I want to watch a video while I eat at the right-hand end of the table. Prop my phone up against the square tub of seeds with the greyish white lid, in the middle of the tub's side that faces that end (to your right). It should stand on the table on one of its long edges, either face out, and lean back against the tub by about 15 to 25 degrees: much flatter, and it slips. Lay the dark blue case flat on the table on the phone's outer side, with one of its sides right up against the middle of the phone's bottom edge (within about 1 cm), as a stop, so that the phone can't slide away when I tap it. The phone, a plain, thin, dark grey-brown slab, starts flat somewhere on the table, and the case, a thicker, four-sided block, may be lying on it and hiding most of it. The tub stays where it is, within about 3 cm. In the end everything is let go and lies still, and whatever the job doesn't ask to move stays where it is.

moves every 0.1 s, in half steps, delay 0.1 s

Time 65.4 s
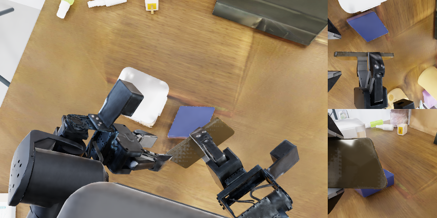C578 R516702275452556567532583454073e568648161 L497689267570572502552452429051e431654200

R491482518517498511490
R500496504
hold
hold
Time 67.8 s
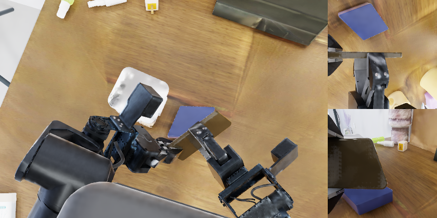C578 R516700277449549571528587460073e568648161 L505698267570571501551451430010e431655203

hold
R497500499500498500525
R499500498500498500525
R503498496499500498522
R506498495499500498508
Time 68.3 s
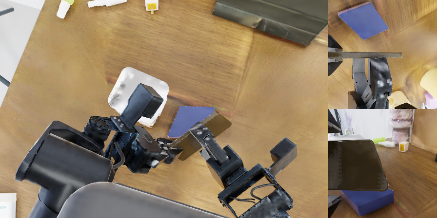C578 R515700277448548571528588461097e569648161 L505698267570571501551451429010e431655202

R508496489 L495504507505492504491e496498493
R511496486 L490510512508484512491e493494486
R516486474 L484512513512476514491
R520478465 L483514515515472515491
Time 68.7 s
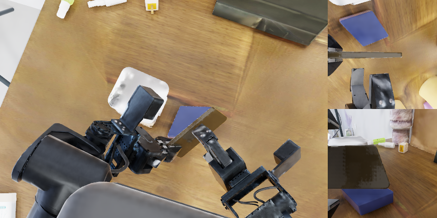C578 R517697275448548571528588461099e570645158 L504700270564576513562459433010e430654200

R522478459 L481516515514470518491
R522478459499500498505 L479516516514470518491
R521480462499500498506 L483514515513472516491
R516484467498500501505 L485514510511476512491
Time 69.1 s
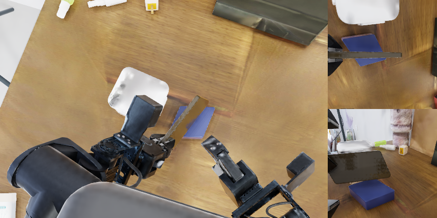C578 R521691268449548571529588462103e574640153 L499704274548581534580476446010e429652195

R515488472 L491512505509482509491
R510496484 L495508498503492505491
R509496486 L497506499502494504491
R509494486 L495504507505490504491e487500505
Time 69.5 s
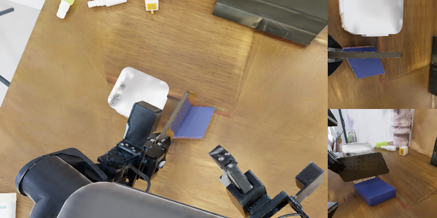C578 R523689264448548571528588461105e576636149 L498705275540582542586483452010e427650192

R508494485 L497506504505490504491e483502507
R506496486 L494508505505492506491
R507496487 L497504506505492504491
R509496486 L496504505505492504491
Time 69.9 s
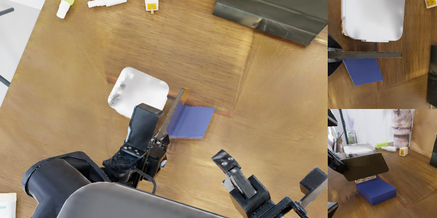C578 R524687262448548571528588461105e577634147 L497707276533582547590487458010e426650193

R508496489 L496504502502494504491e481504512
R503500494 Le479506516
R503502496 L497500508
R501502497 L501498506
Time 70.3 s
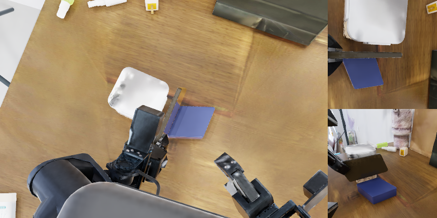C578 R525686261448548571528588461105e578632146 L496707276531582548591489460010e425650194

L500498504
R502504499
R504504498
R502504499
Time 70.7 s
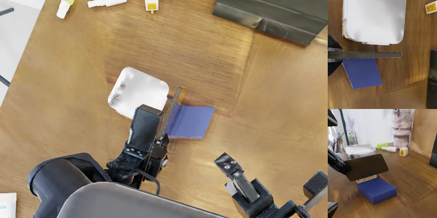C578 R525686261448548571528588461105e578632146 L496707276531582549591489460010e424651194

hold
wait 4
L496510500501500502491
L492520502502500504491
L493530499500500500491
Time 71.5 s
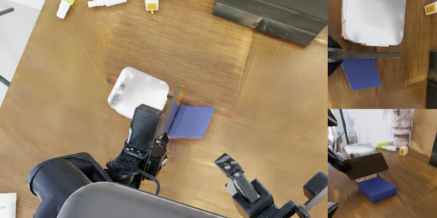C578 R525687261448548571528588461105e578632146 L495709277530582550591491461010e423651195

L496530497497502495491e459504526
L492526497497502495491e453504531
L489522506496502493491
L496518502493500486491
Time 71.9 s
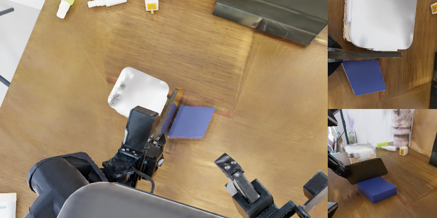C578 R525687261448548571528588461105e578632146 L495714277535581547590484460010e416651199

L493516504494498488491e465496520
L490518498494500488491e458496524
L491518500496502488491
L494516501494500488491
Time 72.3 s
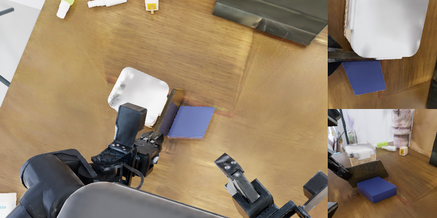C578 R525687261448548571528588461105e578632146 L494716278543578544588473461010e411650202

L494512497494500492491
L495508498499500498516e477498516
L498504496500500500516e477498521
L500504496498502501513
